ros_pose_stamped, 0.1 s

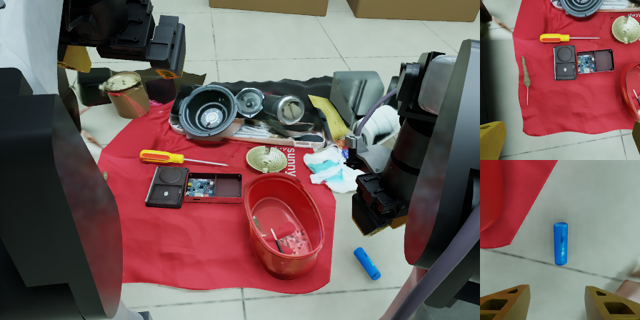R 247 -186 106, 4 3 -100, 41 -91 -1, 38. L 276 174 326, 50 1 -87, -1 -100 -2, 94. Camera -142 7 551, 75 4 -66, 8 -100 3
right_pose: {position: {x: 0.2474, y: -0.1858, z: 0.1065}, orientation: {x: -0.977, y: -0.210, z: -0.023, w: 0.013}}
right_gripper: {position: 0.0375}
left_pose: {position: {x: 0.2765, y: 0.1745, z: 0.3263}, orientation: {x: -0.966, y: 0.007, z: -0.257, w: 0.008}}
left_gripper: {position: 0.0940}

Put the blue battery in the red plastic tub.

right_pose: {position: {x: 0.2476, y: -0.1859, z: 0.1043}, orientation: {x: -0.978, y: -0.209, z: -0.022, w: 0.012}}
right_gripper: {position: 0.0378}
left_pose: {position: {x: 0.2766, y: 0.1745, z: 0.3265}, orientation: {x: -0.966, y: 0.007, z: -0.257, w: 0.008}}
